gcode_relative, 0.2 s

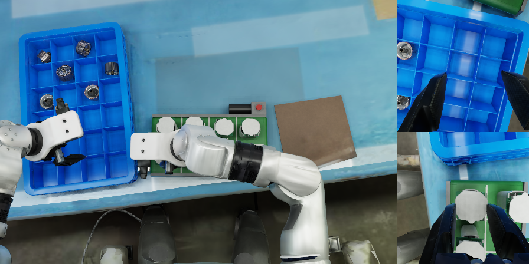R 257 89 99, -2 42 -91, 100 2 -1, 33. L 277 259 128, 15 -39 -91, -93 -36 0, 60. Camera 159 -10 859, 19 4 -98, 2 -100 -3

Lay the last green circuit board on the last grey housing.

T1 G91 G1 X0.3 Y0.2 Z-0.7 A-0.4 B0.0 C-0.1 S26.5
T2 G91 G1 X0.0 Y0.0 Z0.0 A0.0 B0.0 C0.0 S60.5
